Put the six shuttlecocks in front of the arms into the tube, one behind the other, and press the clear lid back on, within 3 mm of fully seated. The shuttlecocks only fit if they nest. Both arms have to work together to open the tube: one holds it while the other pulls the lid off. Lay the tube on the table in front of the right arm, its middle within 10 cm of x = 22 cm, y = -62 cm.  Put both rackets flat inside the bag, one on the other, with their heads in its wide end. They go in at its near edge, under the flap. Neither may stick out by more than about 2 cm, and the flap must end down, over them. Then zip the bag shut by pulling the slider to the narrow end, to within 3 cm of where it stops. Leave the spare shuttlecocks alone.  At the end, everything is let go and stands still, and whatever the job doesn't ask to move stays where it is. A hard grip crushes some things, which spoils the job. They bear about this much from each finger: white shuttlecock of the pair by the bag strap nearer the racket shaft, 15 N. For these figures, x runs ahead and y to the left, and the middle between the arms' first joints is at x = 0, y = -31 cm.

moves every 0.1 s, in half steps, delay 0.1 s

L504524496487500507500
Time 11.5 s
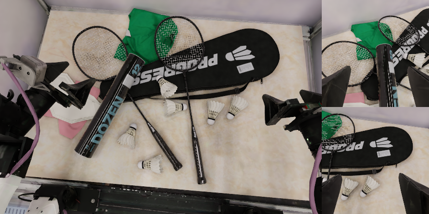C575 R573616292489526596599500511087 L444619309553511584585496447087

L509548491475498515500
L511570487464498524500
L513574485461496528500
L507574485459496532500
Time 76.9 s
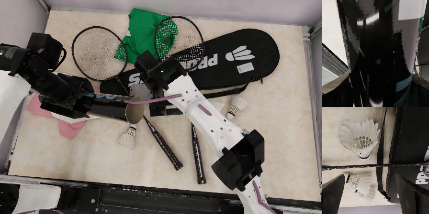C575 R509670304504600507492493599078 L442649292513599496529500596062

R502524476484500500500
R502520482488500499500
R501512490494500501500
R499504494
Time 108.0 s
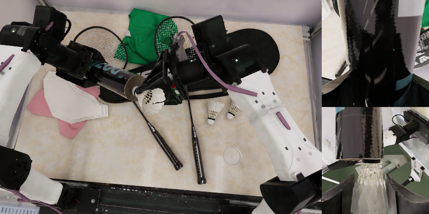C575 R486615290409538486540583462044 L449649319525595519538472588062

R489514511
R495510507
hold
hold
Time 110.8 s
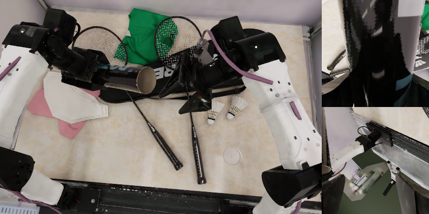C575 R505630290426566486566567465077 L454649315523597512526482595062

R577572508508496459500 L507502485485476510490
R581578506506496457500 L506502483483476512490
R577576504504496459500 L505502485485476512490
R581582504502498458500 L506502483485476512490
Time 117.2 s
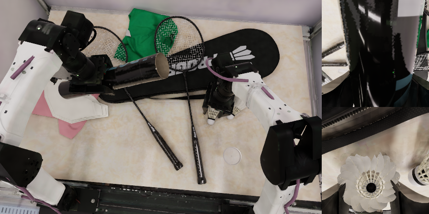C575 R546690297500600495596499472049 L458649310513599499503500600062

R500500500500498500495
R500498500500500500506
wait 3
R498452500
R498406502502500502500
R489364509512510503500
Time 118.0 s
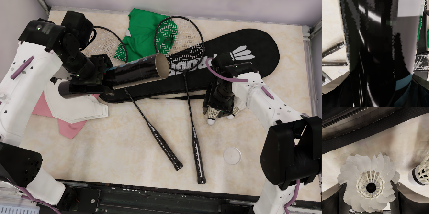C575 R546689296500600495596499472049 L458649310513599499503500600062

R479336514523518506500
R471328511531530509500
R465332512537536512500
R457348512540540514500
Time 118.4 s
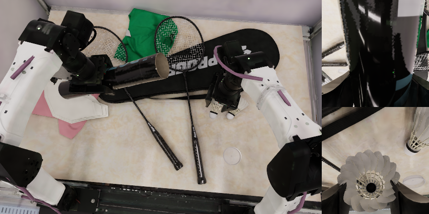C575 R545671299498600503593503463049 L458649310513599499503500600062

R453360511540540514500
R451362517540542514500
R454360521543544512500
R458356524545546512500
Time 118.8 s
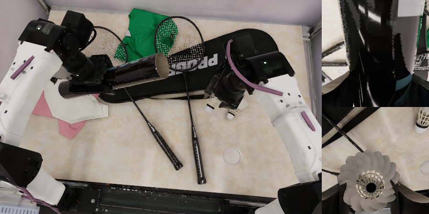C575 R539654300494598520584515448049 L458649310513599499503500600062

R460354522545546512500
R464354522546546513500
R466354522548546513500
R470354519547548511500
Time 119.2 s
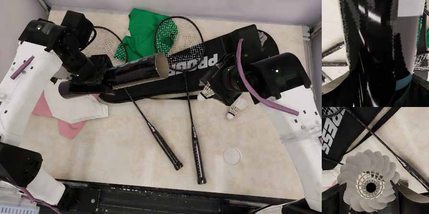C575 R532637303495592538572530437049 L458649310513599499503500600062

R470352519547548511500
R470350519548548513500
R474356517548550513500
R471400513537540508500
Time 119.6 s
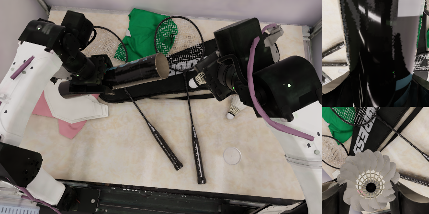C575 R525618306499583556556547432049 L458649310513599499503500600062

R471446511524532504500
R471486511514522501500
R475502513510518499500
R477494510510512499500
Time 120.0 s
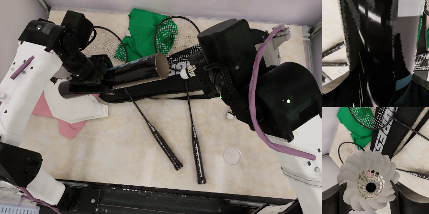C575 R520611307504576565546556431049 L458649310513599499503500600062

R481486508512510501500
R481484510512508501500
R481484510512508501500
R479482510512506501500
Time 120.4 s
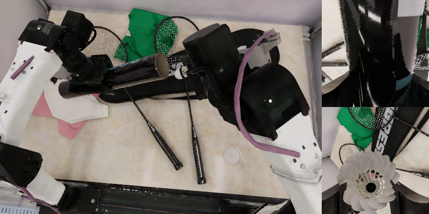C575 R517612307506576565543557430049 L458649310513599499503500600062

R481482510512506501500
R487478509512504501500
R493476509512504501500
R495476509512504501500
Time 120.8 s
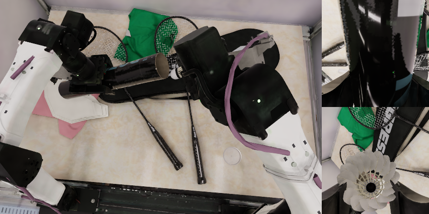C575 R515613307507575565542557429049 L458649310513599499503500600062

R495476509512502501500
R495476507510502499500
R495478507510500501500
R497480506508500501500
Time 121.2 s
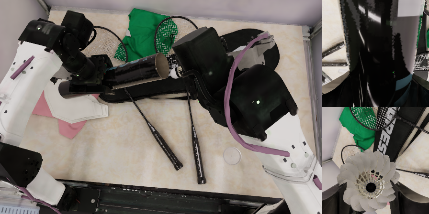C575 R514612307508574567541559430049 L458649310513599499503500600062

R498494504
hold
hold
hold
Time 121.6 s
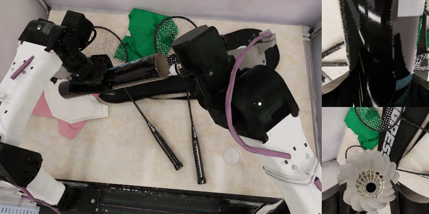C575 R514610308508572569541561432049 L458649310513599499503500600062

hold
R484512498
R470522499
R462530500
R472532503
R479536506
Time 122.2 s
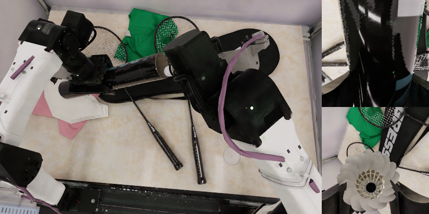C575 R510610307506571570542562434049 L458649310513599499503500600062

R483534508496504498500
R482532506
R480532504
R482530504
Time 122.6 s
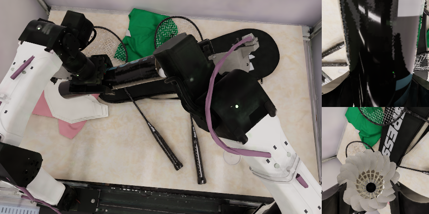C575 R507613308507571570542562433049 L458649310513599499503500600062

R482528502
R484530502
R486528501
R492524501
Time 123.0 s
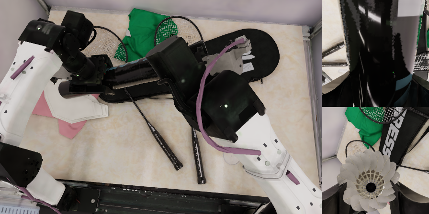C575 R505615308507571570541562433049 L458649310513599499503500600062

R496522500
R498520500
R500520500
R500520500
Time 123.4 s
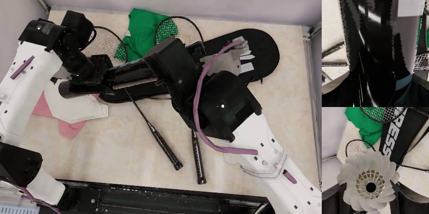C575 R504615308507571570541562433049 L458649310513599499503500600062

R500520500
R500516500
R500508500
hold
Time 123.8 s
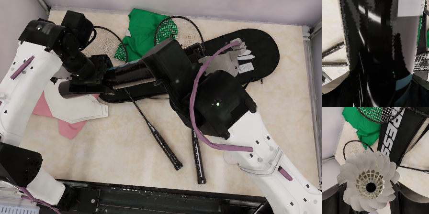C575 R504617309508572569541561432049 L458649310513599499503500600062

hold
hold
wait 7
R502498498500500500530
R502498500500500500530
